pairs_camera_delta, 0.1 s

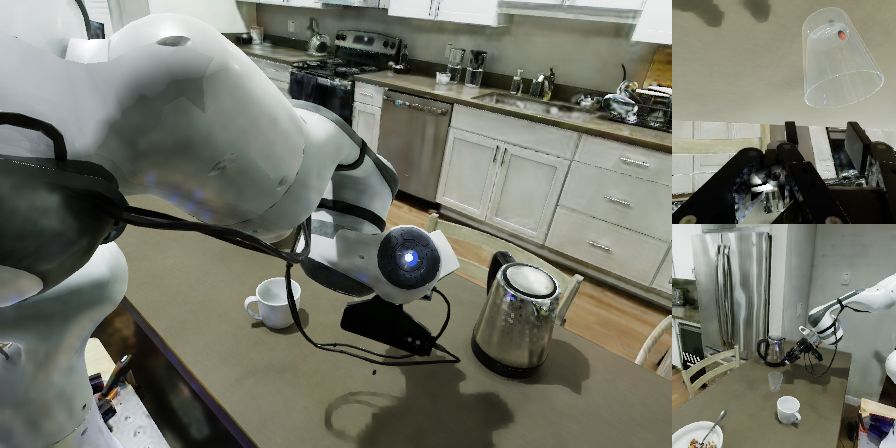R 104 116 801, 7 24 97, -95 -29 14, 40. Camera 623, 5 -87 -49

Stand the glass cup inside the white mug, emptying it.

position x=+1 y=+2 z=+6 rotation rx=+0.0 ry=+0.0 rz=-0.1 grip=+1
